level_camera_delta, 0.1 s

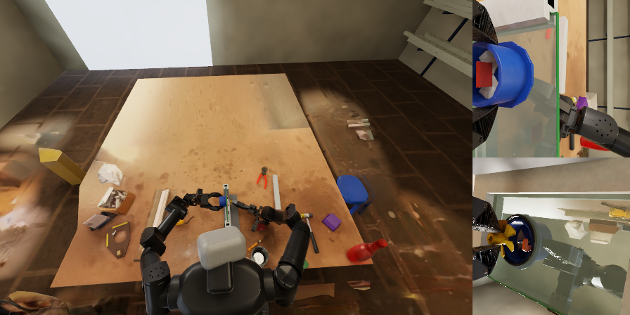R -27 1199 561, -92 -7 39, 0 -98 -18, 15. L -99 1198 564, 94 34 10, 10 2 -99, 70. Camera 1307, 0 78 63, 100 1 0

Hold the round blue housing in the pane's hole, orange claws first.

R500500500500500500485 L504502497500501500487
